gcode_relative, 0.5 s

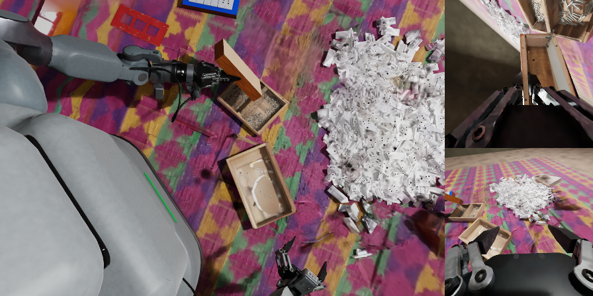R 296 -333 230, 77 22 -60, 28 -96 1, 101. L 403 169 166, 79 -60 -13, 40 66 -63, 10. Camera 206 -47 1233, 4 6 -100, 83 -55 0

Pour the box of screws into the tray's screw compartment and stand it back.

T2 G91 G1 X-10.3 Y3.5 Z-6.9 A-0.4 B-5.4 C-1.1 S0.0
